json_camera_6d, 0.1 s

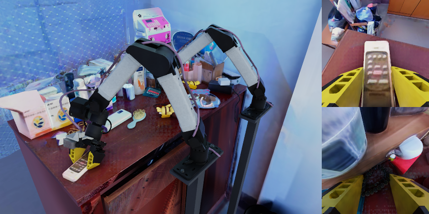R 19 -122 1315, -13 23 96, 99 -7 15, 54. L -263 190 775, -29 94 -17, -90 -21 37, 53. Camera 564, 0 -87 -50
{"right": {"position": [0.019, -0.122, 1.315], "rotation": [-0.097, -0.970, 0.223, 0.987, -0.065, 0.146], "gripper": 0.054}, "left": {"position": [-0.263, 0.190, 0.775], "rotation": [-0.313, -0.264, -0.912, -0.903, -0.215, 0.372], "gripper": 0.053}}

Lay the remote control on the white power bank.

{"right": {"position": [0.021, -0.145, 1.290], "rotation": [-0.106, -0.964, 0.245, 0.986, -0.070, 0.152], "gripper": 0.043}, "left": {"position": [-0.276, 0.155, 0.763], "rotation": [-0.312, -0.239, -0.919, -0.902, -0.229, 0.366], "gripper": 0.042}}
